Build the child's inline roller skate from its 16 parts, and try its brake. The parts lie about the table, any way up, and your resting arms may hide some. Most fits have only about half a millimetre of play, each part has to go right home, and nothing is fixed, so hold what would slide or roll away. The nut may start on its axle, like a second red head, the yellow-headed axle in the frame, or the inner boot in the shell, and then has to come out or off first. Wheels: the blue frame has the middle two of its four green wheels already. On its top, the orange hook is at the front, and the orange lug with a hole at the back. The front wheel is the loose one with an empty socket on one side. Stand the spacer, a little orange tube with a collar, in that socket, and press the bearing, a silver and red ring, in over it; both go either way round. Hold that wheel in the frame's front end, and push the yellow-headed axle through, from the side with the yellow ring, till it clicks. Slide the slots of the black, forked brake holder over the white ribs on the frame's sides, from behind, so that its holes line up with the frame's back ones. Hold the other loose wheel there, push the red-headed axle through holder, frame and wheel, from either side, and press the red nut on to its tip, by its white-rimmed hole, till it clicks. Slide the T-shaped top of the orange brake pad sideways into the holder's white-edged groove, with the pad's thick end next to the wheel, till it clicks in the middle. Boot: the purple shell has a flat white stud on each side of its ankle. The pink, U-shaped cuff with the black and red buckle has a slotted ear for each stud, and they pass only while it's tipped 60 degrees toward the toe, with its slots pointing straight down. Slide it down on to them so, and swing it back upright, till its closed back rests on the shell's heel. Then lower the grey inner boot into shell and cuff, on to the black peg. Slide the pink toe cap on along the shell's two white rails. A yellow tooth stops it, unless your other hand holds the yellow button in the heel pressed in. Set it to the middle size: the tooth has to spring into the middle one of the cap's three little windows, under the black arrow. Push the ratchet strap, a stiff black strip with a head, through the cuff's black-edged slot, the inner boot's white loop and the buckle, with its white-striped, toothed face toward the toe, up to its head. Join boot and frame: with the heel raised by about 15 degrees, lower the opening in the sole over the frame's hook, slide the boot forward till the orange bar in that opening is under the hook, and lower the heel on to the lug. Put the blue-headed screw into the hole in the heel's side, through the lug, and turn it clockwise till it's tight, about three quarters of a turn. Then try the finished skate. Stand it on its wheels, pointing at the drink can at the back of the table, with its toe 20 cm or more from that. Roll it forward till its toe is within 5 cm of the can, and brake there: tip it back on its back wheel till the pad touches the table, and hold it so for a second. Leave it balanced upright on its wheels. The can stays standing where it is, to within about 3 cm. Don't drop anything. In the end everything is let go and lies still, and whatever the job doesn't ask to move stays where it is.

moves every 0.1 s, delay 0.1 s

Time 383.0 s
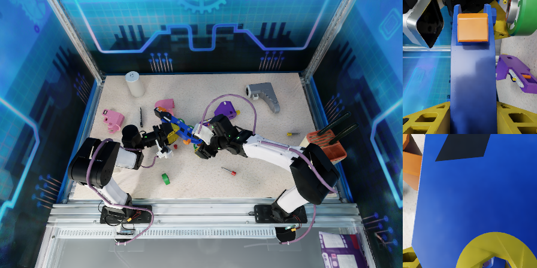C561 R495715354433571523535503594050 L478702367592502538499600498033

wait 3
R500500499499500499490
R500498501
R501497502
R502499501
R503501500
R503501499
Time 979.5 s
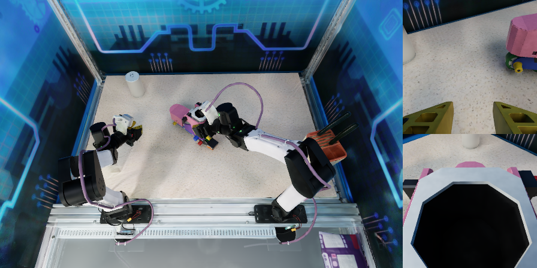C561 R497704379433550554562500578073 L430716382548535580586501448033

R501504500
R501504500
R501504500
R501504499
R500504499
R500503499
R500503499
R500503499
R500503499
R500503499
R500503499
R500503499
R495503504
R490503508
R483502514
R477502519
R472502522
R472502524
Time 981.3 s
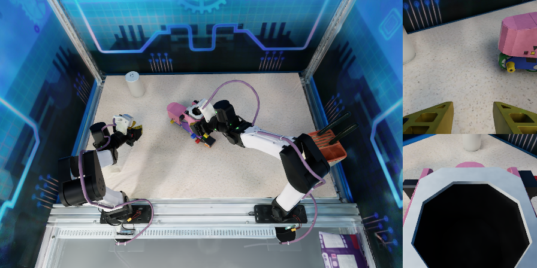C561 R493704383432550553562500579073 L430716382548535580586501448033

R472502525
R472502525499503498490
R472502525499503498490
R472502525499503498490
R473502526499503499490
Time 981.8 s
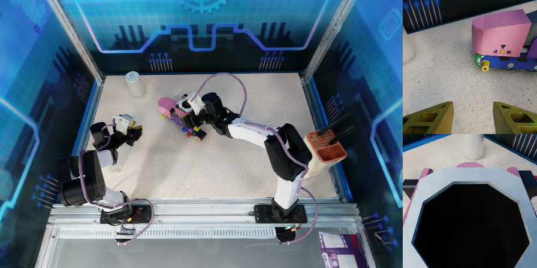C561 R482704391431550552560500580073 L430716382548535580586501448033

R473502526499504499490
R473501526499504499490
R473501526499504498490
R473501526499504498490
R474501526499504499490
